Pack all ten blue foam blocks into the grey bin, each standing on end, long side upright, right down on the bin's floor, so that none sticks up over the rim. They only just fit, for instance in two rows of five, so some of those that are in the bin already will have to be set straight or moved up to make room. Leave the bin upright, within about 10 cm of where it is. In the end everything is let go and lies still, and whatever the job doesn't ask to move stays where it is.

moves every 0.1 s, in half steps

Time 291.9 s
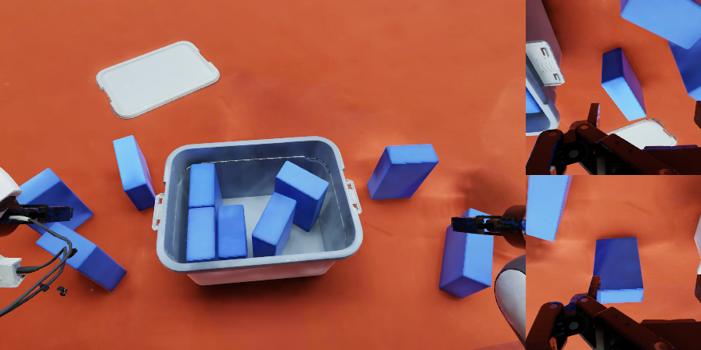C556 R608648318501588548400501501088e588604169 L390647324502587548400502502088e395604173

R478506505498502500500
R458514509496504502500
R415528520492510503500
R392534527490514505500
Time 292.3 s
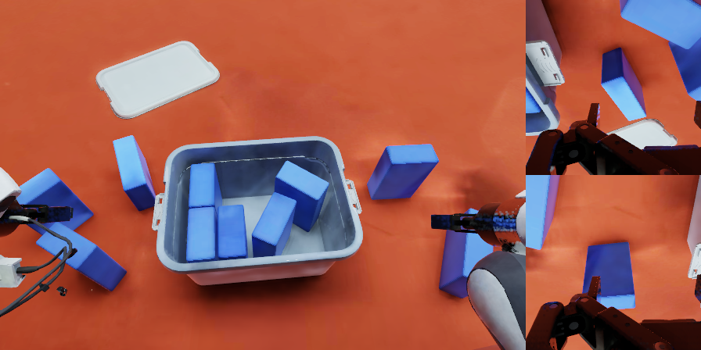C556 R596652320502590544400499506088e588601172 L390647324502587548400502502088e395604173

R370540535488514503500
R370538535488514505500
R370540535488516505500
R368540533488516505500
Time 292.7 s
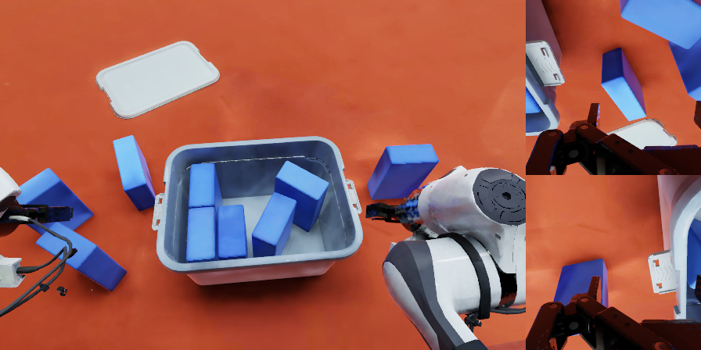C556 R569661327503593536401497517088e585591185 L390647324502587548400502502088e395604173

R368540535488516503500
R368538535488516503500
R370540537488516501500
R368540535488516503500
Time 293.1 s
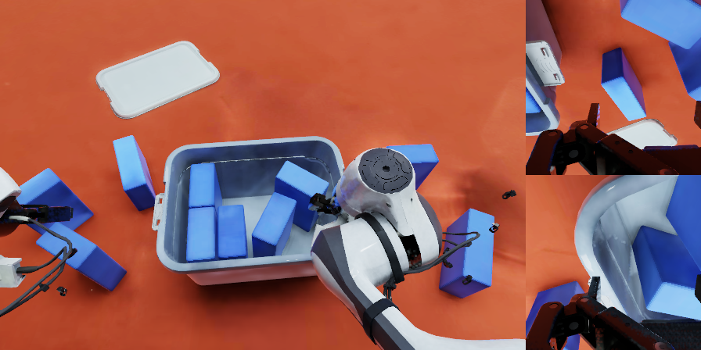C556 R541670333505596527404497528088e580582205 L390647324502587548400502502088e395604173

R370540537488518501500
R372538535488518501500
R384534532488514499500
R398530529490512499500
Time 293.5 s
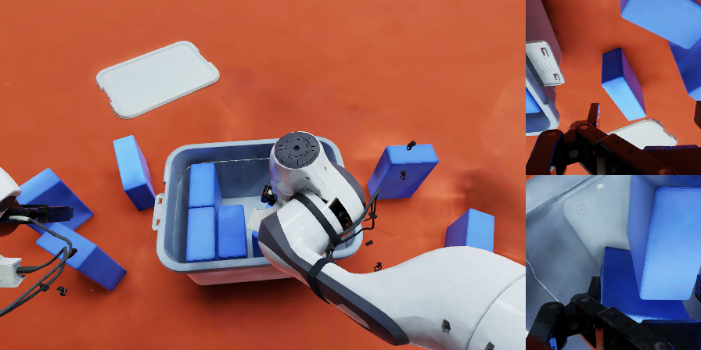C556 R516678338506598518408499539088e577579231 L390647324502587548400502502088e395604173

R429520523494510498500
R451514517496508498500
R482504507
R492500501
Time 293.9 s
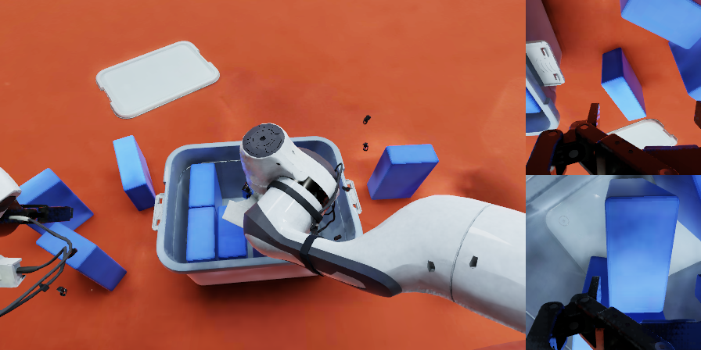C556 R507681341507599515410500543088e580580248 L390647324502587548400502502088e395604173

hold
hold
hold
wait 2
R502520500 L501508508501510508500
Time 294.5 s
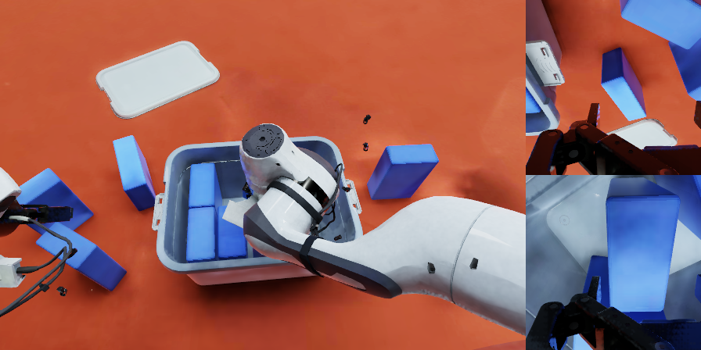C556 R507680341508599515410501543088e580580247 L390647324502587548400502502088e395604173

R504540500 L503518518501522514500
R502556504 L507536540502540528500
R501556508 L507548552503556538500
R499546508 L510560563503568548500
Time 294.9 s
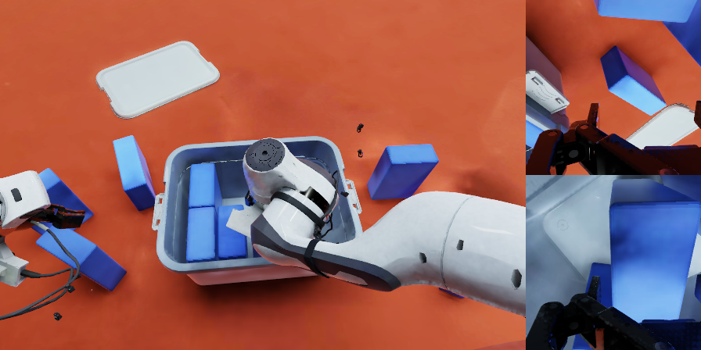C556 R508690341508599514410501543088e582581252 L391653330498587549406481530088e391599178

R498540506 L510564567501574552500
R498522504502498502460 L509566570500574554500
R498508502502498502460 L509564570500574554500
R498500502502500500460 L509562570498574556500
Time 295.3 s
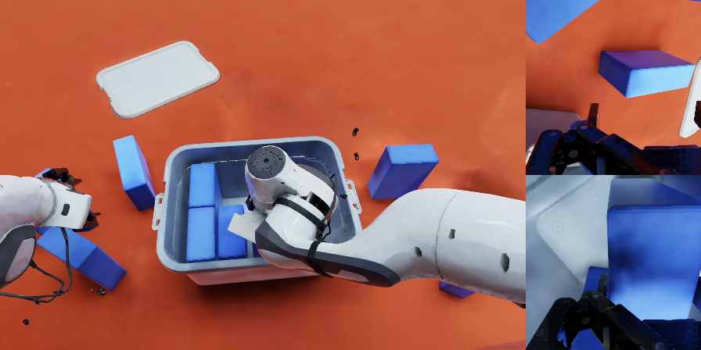C556 R508695342507599515410500543073e582582256 L394668345491585552459449576088e388586199

R498498502500500500460 L509562570496572556500
R498500502500500500460 L509562572494572557500
R498500502500500500460 L507562572492572557500
R490490507500490500460 L506562568492570557500
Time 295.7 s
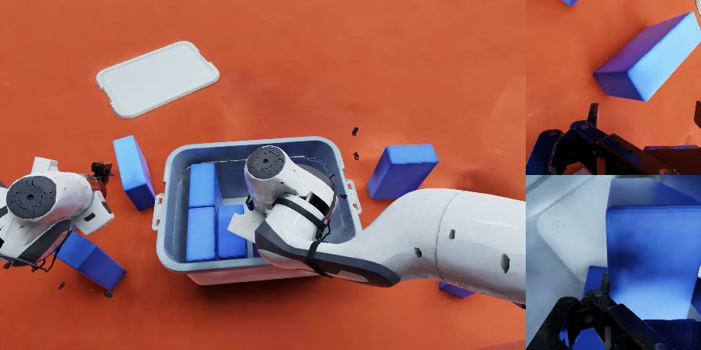C556 R508695342507599515410500543071e582582256 L396680357485583554519449584088e392578220

R485480511500480500490 L509562570490570559500
R468482534500462500490 L511560569490568559500
R459490551500448500490 L509558570488566557500
R461500581498448502490 L508548558489556547500
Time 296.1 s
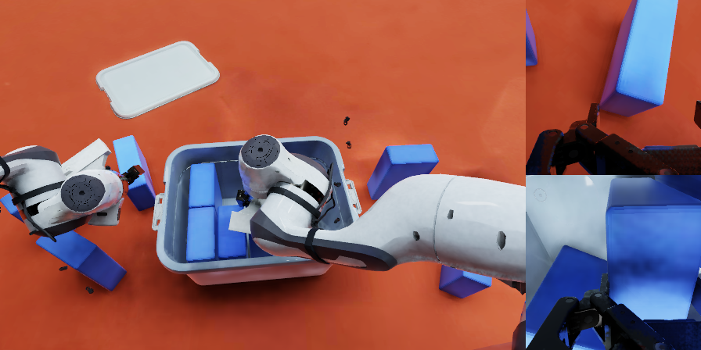C556 R501692349502598517401500512071e584585264 L399694372478580556579481558088e398578247

R474500598498452502490 L505542546491544539500
R483496601500466502490 L504526530494532528500
R484496597500480504490 L503518522495522520500
R460496563500494504490 L503508512499510508500
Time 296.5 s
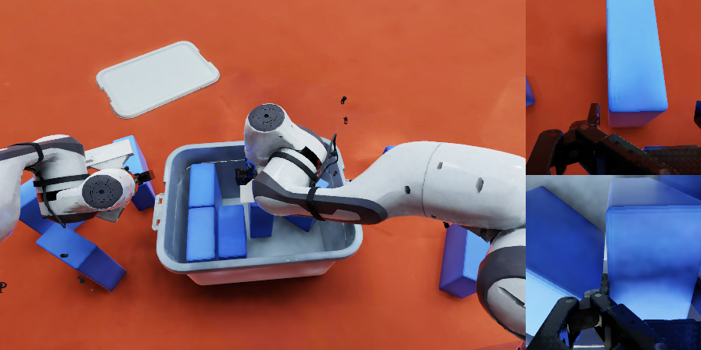C556 R498692367496598517400497491071e585593278 L400700378475578558591499541088e400580256

R436496534 L500504504
R426496505500502502490
R438494500
R456502503
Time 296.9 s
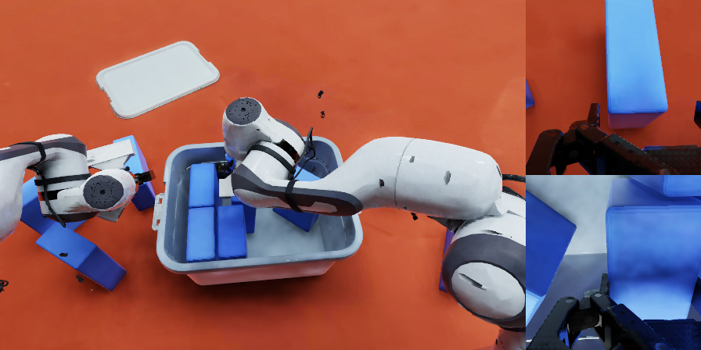C556 R484692371493598516400495492071e579600285 L400700378475578558592499540088e400580257

R458508499
R462510499
R472510500
R486508503500500500514
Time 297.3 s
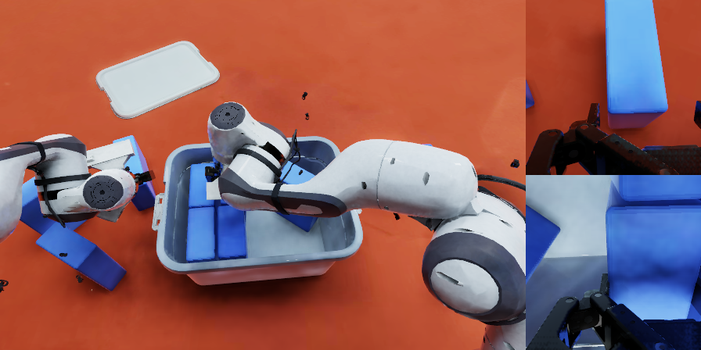C556 R477694370494598516400495492071e574604287 L400700378475578558592499540088e400580257

R494504502500500500508
R498502500500500502508
hold
R500474500
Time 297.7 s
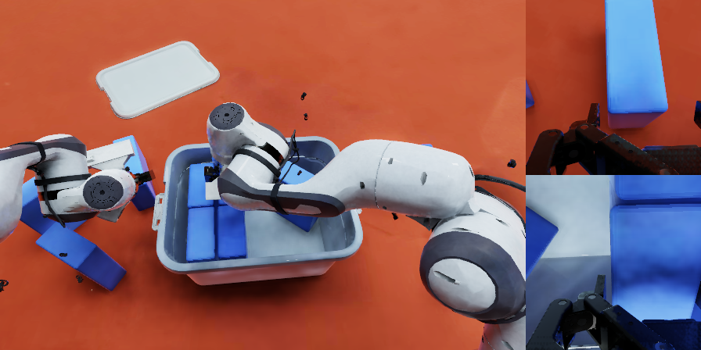C556 R477694370493598517400495492079e574603287 L400700378475578558592499540088e400580257

R502450500
R530438498500488498500
R558444496500474498500
R606470499498454498509
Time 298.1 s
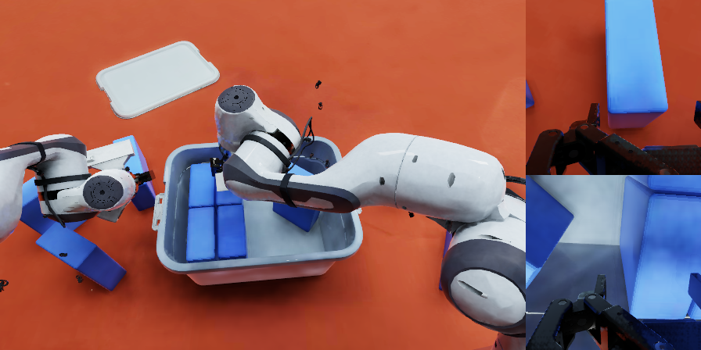C556 R485683371493598516403497477080e579598282 L400700378475578558592499540088e400580257

R634484499500438498509
R646494498500432498506
R638490497502434500500
R578492493500460500500
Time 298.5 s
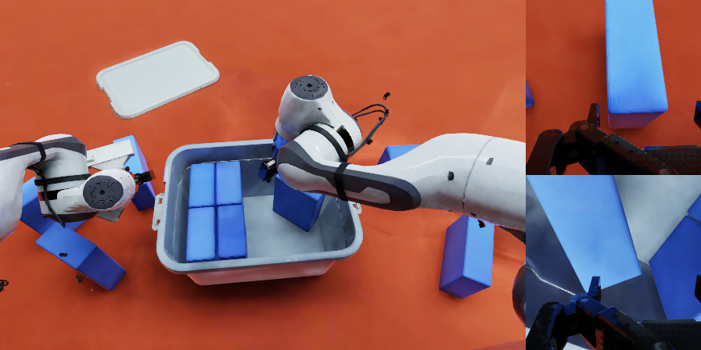C556 R511682372489599513421499439088e593589273 L400700378475578558592499540088e400580257

R564492494500470500500
R566494494502460498500
R580492499502466500500
R556494500502476502500
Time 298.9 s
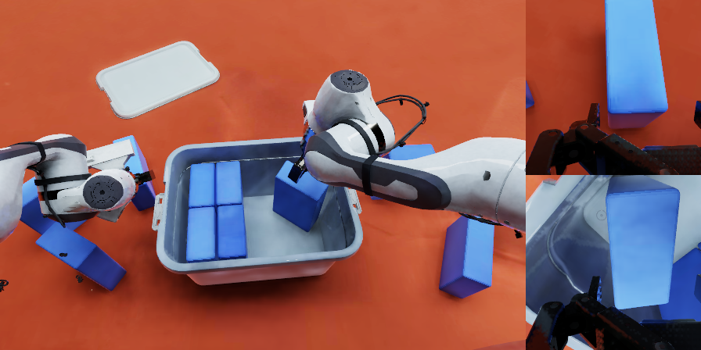C556 R528680372487599511440500420087e598585266 L400700378475578558592499540088e400580257

R509500491500488502500
R504498496
hold
hold
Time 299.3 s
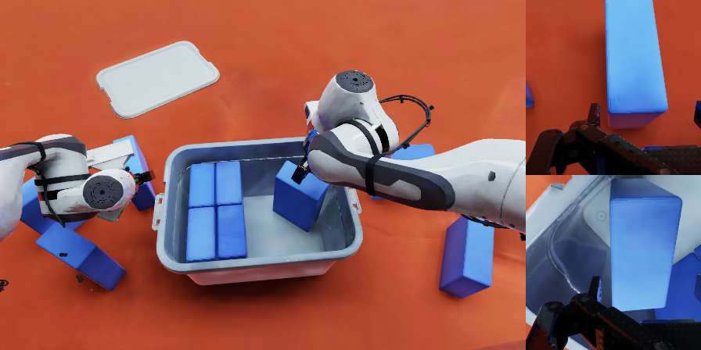C556 R529680371486598510442500418087e598585265 L400700378475578558592499540088e400580257

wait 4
R496522500
R494544500
R494560504 L498520504498498502500
R496560506 L495540508
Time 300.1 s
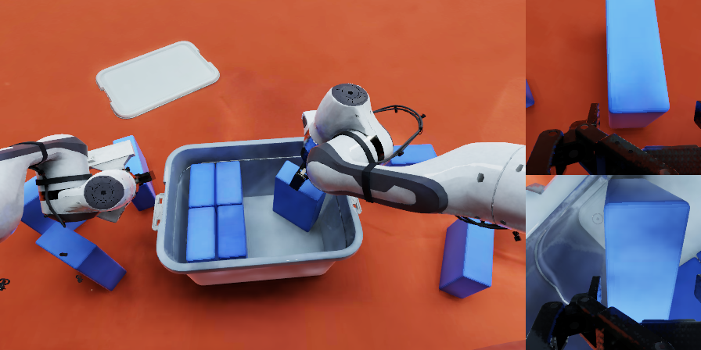C556 R528688371485598510442500418087e599587268 L399703378475578557591500540088e401581259

R498548506 L493556514
R494542504 L495554518
R496524504500500498460 L493546516
R498510504500500498460 L495544514
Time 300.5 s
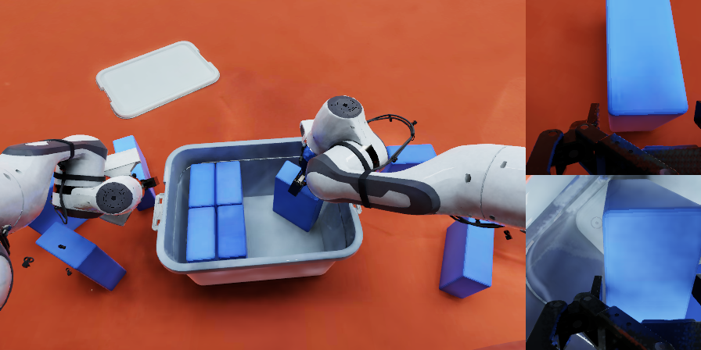C556 R527695371486598510442500418079e600589272 L398714381474578557591501541088e402585270

R500500504500500500460 L495538512
R500500502500500500460 L497534510
R500502502500500500460 L498518506502500500460
R500502502500500500460 L500506504502500500460
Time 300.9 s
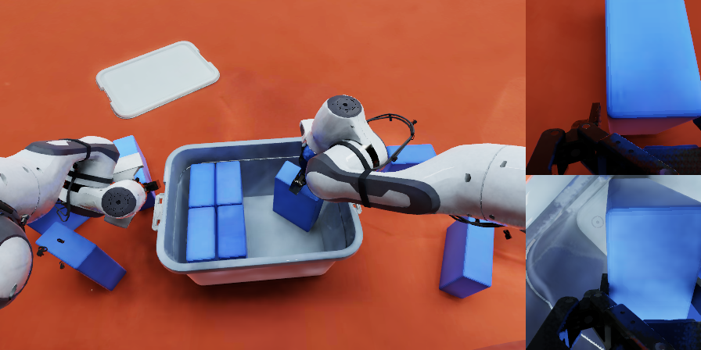C556 R527695371486598510442500418071e599589272 L397720383474578557591500541081e403588275

R491492489500508500460 L500496502500500500460
R480482477500516500490 L498496500500500500460
R456480447500534500490 L498498498500500500460
R441486428502548498490 L498498498500500500460
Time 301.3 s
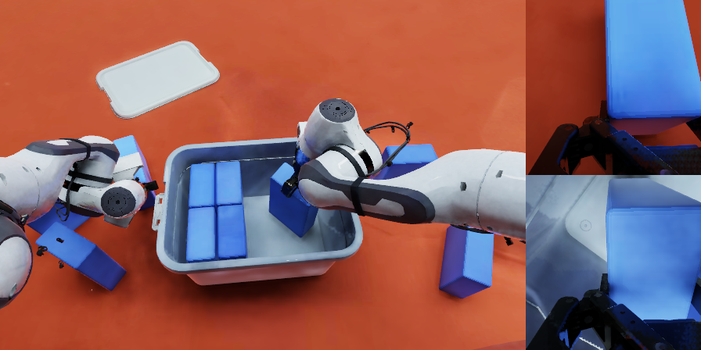C556 R521692365488599512428499430071e595586266 L397720383474578557591500541071e403588275

R434496414500554500490 L500476500500500500460
R436498416500556502490 L500454500
R443498420498556506490 L502408500502496498490
R442498418498556506490 L504382496504490494490
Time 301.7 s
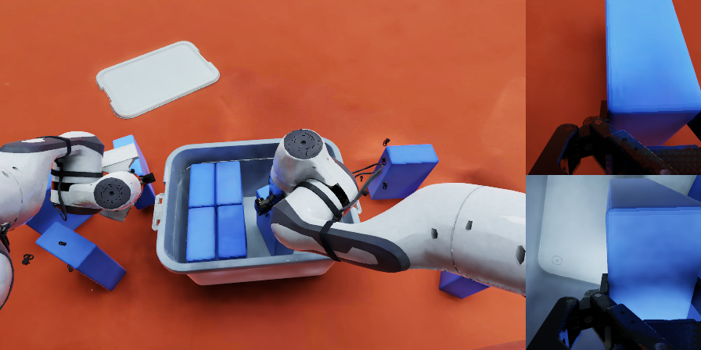C556 R508692347491598515406497465071e585581254 L398707384475577558590498543071e401584267

R451500427498548504490 L512364497509482485490
R462502440500538502490 L518366495513474481490
R473512462500526502490 L530370498518466473490
R482516475500518502490 L538370499520460469490
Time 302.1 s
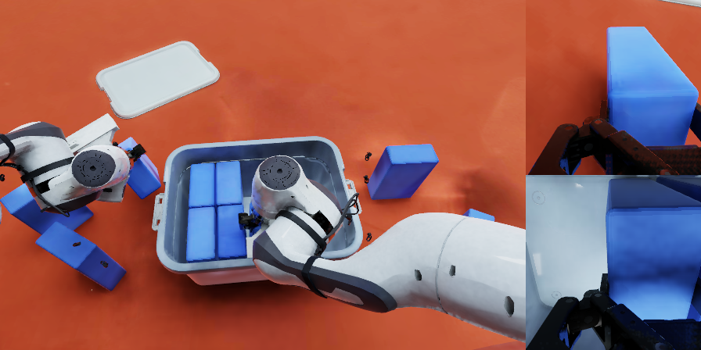C556 R501693336493598516401495488071e580580247 L401682384475575561580480557071e400578248

R491512493502508500514 L548374497524458462490
R496504500500502500508 L552380497525454456490
R500500502500500500508 L564388496527452452490
L576384499529452450490
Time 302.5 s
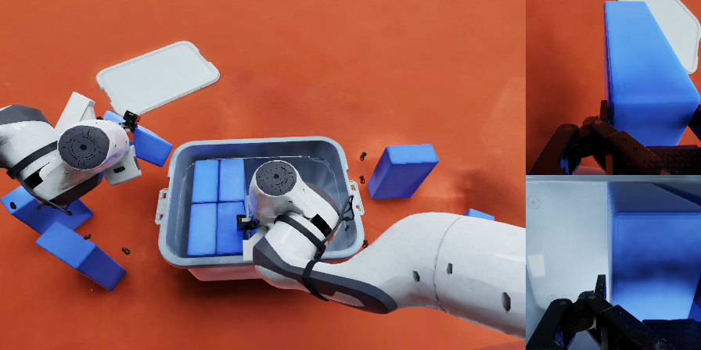C556 R500695335494598517400495492078e580580247 L414653383478570568539443572071e399577233

R500478498 L580404491527450448490
R502454500 L580410491526450446490
R526424502498490498500 L589418486524454444490
R546416501496480498500 L597422484522454442490
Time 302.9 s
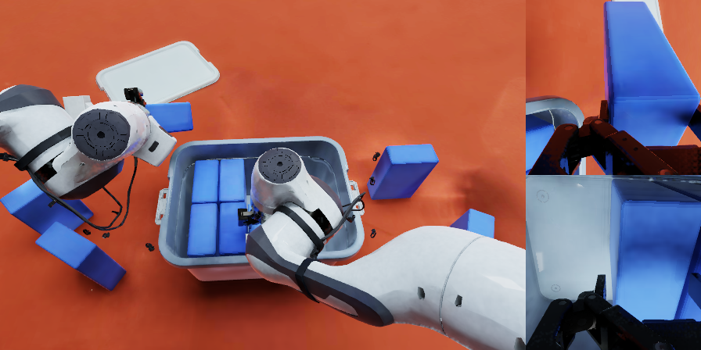C556 R503684335494599516401496487079e578579239 L432635381481565573485424564071e400577227

R587430508492466499509 L607434481522454442490
R564466504494472498509 L561466488512474469490
R585476510492466499506 L565468488512476467490
R609476511492446499500 L585464486515464447490
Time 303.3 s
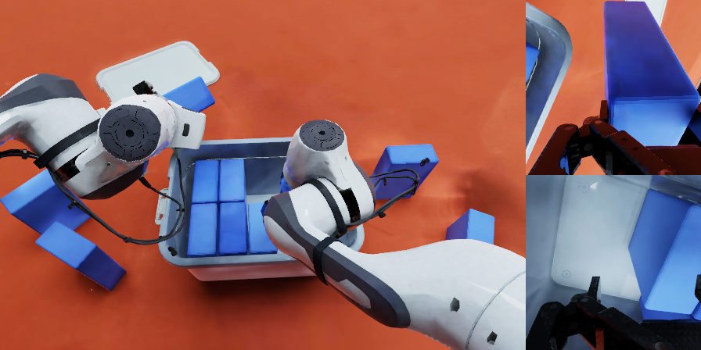C556 R520676337493599509408497461088e577578229 L448626378484563576446430547071e403577225

R647464516488438501500 L631452475516460441490
R647478516486436503500 L632470469512458443490
R637492515488436503500 L623478478512458441490
R638496519488436507500 L621488478508460441490
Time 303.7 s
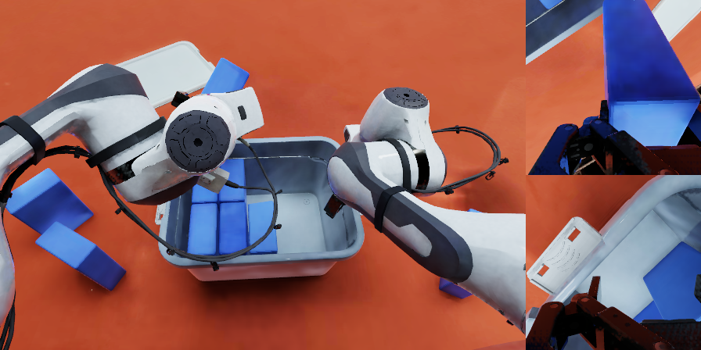C556 R551672341490599497437491423087e583577229 L476620371489562577410460519071e408577228

R642502519489436509500 L621492476506462443490
R642510519487436513500 L597496482505468454490
R642514521489436513500 L579500487505472462490
R640518521489438517500 L552500493504478472490
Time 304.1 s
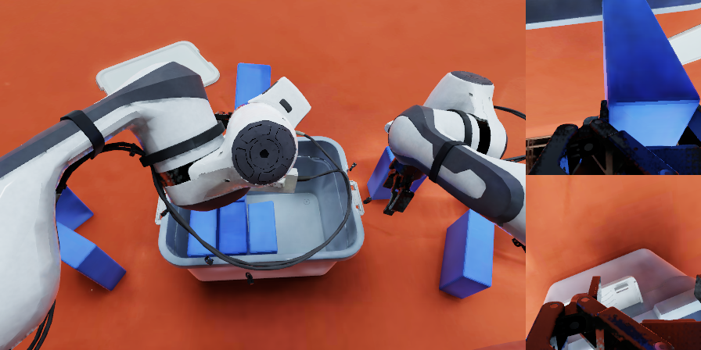C556 R581675345486597483481480404087e590578241 L495620366492563577400492496071e412577235

R640522521489438519500 L538498495503486480490
R638530519489438521500 L514498499501494492490
R638536521489440523500 L504498504
R634540521492442525500 L500498502
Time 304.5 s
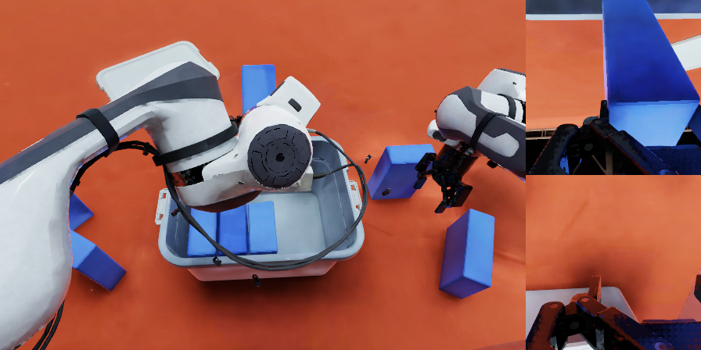C556 R610682348481593468528474408087e601583258 L498620366493563577400498492071e413578237

R636542523492442527500
R634544521492444531500 L502496502
R634544521490446533500 L500496502
R636542521492448535500
